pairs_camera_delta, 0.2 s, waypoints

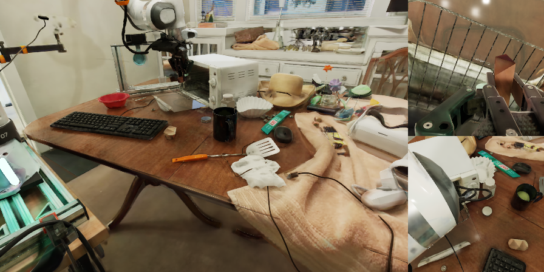R -98 -271 989, 9 81 58, -80 -29 53, 21. Camera 353, -2 -88 -47

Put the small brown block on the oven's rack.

position x=+8 y=+22 z=+20 rotation rx=-2.1 ry=+0.7 rz=+0.0 grip=-21
